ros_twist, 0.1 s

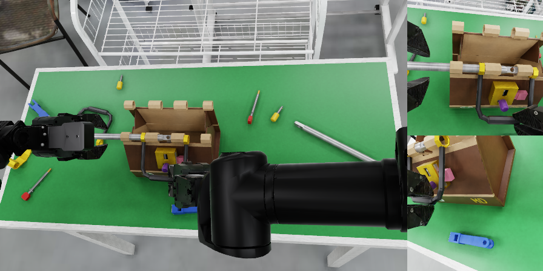R 388 19 156, 30 51 -80, -92 -5 -38, 11. L 468 180 190, 40 -24 -89, -91 -3 -40, 33. Camera 157 -198 915, 40 19 -90, 10 -98 -16

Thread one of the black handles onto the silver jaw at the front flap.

right_twist: {linear: {x: 0.000, y: 0.000, z: 0.000}, angular: {x: 0.00, y: 0.00, z: 0.00}}
right_gripper: {position: 0.000}
left_twist: {linear: {x: 0.000, y: 0.000, z: -0.005}, angular: {x: 0.00, y: 0.00, z: 0.00}}
left_gripper: {position: 0.033}
